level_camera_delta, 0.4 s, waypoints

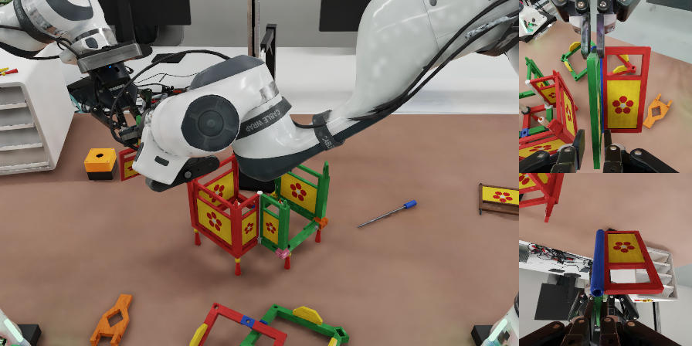R -214 436 743, -45 47 76, -84 6 -54, 7. L -254 498 813, 43 73 -52, -82 8 -57, 20. Camera 817, 0 59 81, 100 -1 0

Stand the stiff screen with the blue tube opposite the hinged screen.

R501495500499501500493 L472451532500500501501
